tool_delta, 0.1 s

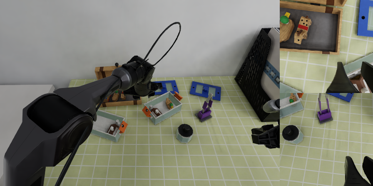R 321 403 212, -5 82 57, 100 0 9, 21. L 0 488 431, 4 93 36, 99 -9 14, 31. Camera 567, -2 74 67, 100 3 0

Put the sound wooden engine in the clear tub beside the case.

R500500500500500500500 L512466500499500507499
